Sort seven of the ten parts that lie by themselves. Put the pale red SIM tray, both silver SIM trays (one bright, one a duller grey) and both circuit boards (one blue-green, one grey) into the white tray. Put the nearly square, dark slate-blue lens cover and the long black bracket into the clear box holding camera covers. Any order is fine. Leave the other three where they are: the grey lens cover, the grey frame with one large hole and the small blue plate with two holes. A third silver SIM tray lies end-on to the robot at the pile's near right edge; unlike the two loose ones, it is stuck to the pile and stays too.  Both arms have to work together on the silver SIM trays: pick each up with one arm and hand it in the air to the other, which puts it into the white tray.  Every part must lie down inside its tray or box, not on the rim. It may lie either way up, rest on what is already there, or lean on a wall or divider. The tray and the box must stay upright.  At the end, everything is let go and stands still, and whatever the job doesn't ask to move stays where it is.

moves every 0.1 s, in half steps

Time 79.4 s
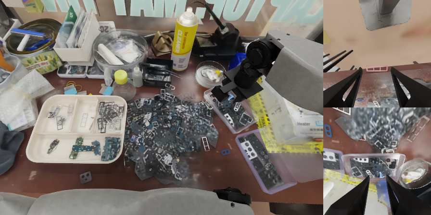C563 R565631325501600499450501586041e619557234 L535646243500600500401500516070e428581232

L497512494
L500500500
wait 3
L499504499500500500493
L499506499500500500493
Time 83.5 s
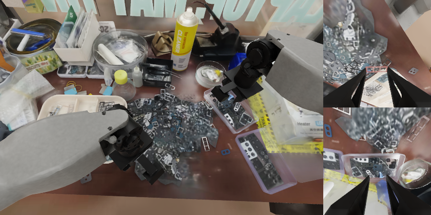C563 R565631325501600499450501586041e619557234 L482633280502600500432501427051e389567225

L386490578501446501490
L387498568499446501490
L390502562499448501490
L390500565499448501490
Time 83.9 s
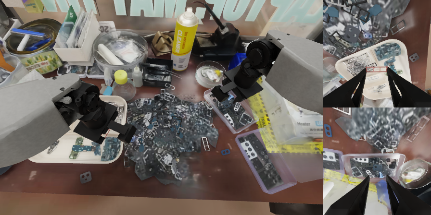C563 R565631325501600499450501586041e619557234 L460630295501600501464501407051e382563221

L391496569499446501490
L400508566501452501490
L411524557501458501490
L449552527497476500490
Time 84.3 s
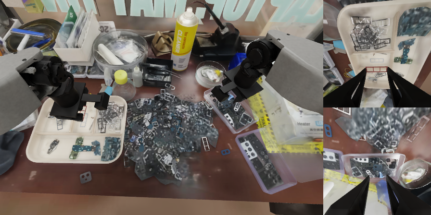C563 R565631325501600499450501586041e619557234 L441631309500600503496503400051e379562220

L480570504497490500490
L505562494
L517548491
L511530497
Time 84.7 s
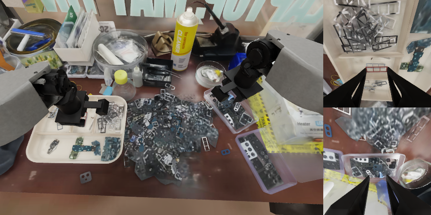C563 R565631325501600499450501586041e619557234 L440642308500600501499501400051e382566218

L504518501
L501508501
hold
hold
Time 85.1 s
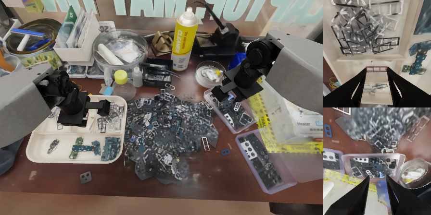C563 R565631325501600499450501586041e619557234 L440644308501600501499501400051e383566218

hold
L500502500500502500514
L500502500500500500514
L500502500500500500510
